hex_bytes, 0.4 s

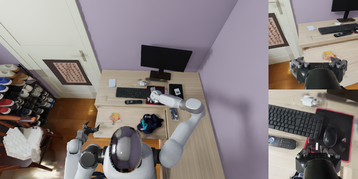R 149 1290 679, -6 93 35, 99 0 16, 32. L -381 1220 415, 21 57 79, 96 2 -28, 102. Camera 1422, -1 85 53, 100 2 0

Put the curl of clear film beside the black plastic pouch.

7CA56672988E85A6B9644800800800800800800000
